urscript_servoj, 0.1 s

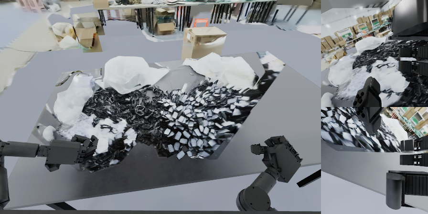R joints -110 88 -135 104 69 96 119, 418 -456 221, 71 15 -69, -15 99 6, 57, tips -59 -58 142, -74 -124 140, -49 -142 138, -6 -90 64. L joints -91 -71 -125 86 -75 -114 -8, 452 382 203, 83 31 -45, 31 -95 -8, 57, tips -58 78 132, -67 142 127, -45 167 130, -11 105 32. Torso joints 161. Base. Camera 56 -1 831, 71 0 -70, 0 -100 0
servoj([-1.9224, 1.5408, -2.3484, 1.8202, 1.2012, 1.6779, 2.0765]) # right
rq_move(138) # right
set_thumb([-0.059, -0.058, 0.142]) # right
set_index([-0.074, -0.124, 0.140]) # right
set_middle([-0.049, -0.142, 0.138]) # right
set_ring([-0.006, -0.090, 0.064]) # right
servoj([-1.5944, -1.2466, -2.1840, 1.5011, -1.3167, -1.9822, -0.1445]) # left
rq_move(142) # left
set_thumb([-0.058, 0.078, 0.132]) # left
set_index([-0.067, 0.142, 0.127]) # left
set_middle([-0.045, 0.167, 0.130]) # left
set_ring([-0.011, 0.105, 0.032]) # left
set_torso([0.161])
set_base([0.000, 0.000, 0.0000])

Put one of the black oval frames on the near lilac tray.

rq_move(131) # right
set_thumb([-0.059, -0.059, 0.142]) # right
set_index([-0.073, -0.123, 0.140]) # right
set_middle([-0.049, -0.141, 0.138]) # right
rq_move(137) # left
set_middle([-0.045, 0.166, 0.130]) # left
set_base([0.010, 0.000, -0.0065])
